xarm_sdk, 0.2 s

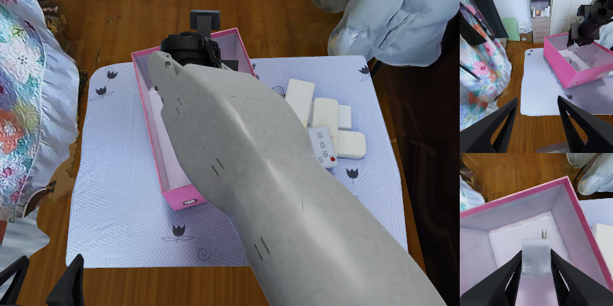R 654 -34 88, 51 -11 -85, -21 -98 -1, 45. L 378 196 150, 87 -14 -47, -15 -99 0, 68. Base. Camera 320 -25 551, 39 -5 -92, -16 -99 -1
right.set_servo_cartesian([654.0, -34.0, 88.2, -179.6, -31.3, -12.4])
right.set_gripper_position(426)
left.set_servo_cartesian([378.4, 196.1, 150.1, 179.7, -62.1, -8.5])
left.set_gripper_position(639)
base.move(0.0, 0.0, 0.0)

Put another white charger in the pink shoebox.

right.set_servo_cartesian([668.6, -35.9, 71.9, -180.6, -30.0, -12.2])
right.set_gripper_position(0)
left.set_servo_cartesian([378.3, 195.9, 149.8, 179.7, -62.1, -8.5])
left.set_gripper_position(657)
base.move(-0.1, 0.0, 0.0)
